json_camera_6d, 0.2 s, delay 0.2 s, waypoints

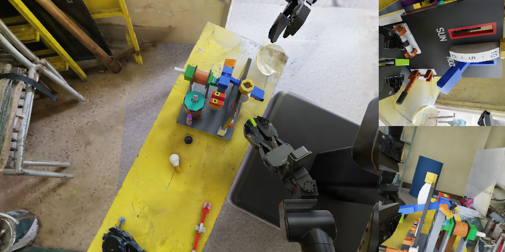R 243 -239 724, -49 87 -4, -23 -9 97, 51. L 197 -8 839, -47 -75 47, 88 -46 13, 10. Camera 913, 0 -20 -98
{"right": {"position": [0.243, -0.239, 0.724], "rotation": [-0.841, -0.484, -0.243, -0.229, -0.090, 0.969], "gripper": 0.051}, "left": {"position": [0.197, -0.008, 0.839], "rotation": [-0.118, -0.471, -0.874, 0.877, -0.462, 0.130], "gripper": 0.010}}

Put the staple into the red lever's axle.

{"right": {"position": [0.243, -0.196, 0.715], "rotation": [-0.915, -0.270, -0.299, -0.274, -0.126, 0.953], "gripper": 0.052}, "left": {"position": [0.218, -0.030, 0.792], "rotation": [0.050, -0.399, -0.915, 0.920, -0.338, 0.198], "gripper": 0.000}}
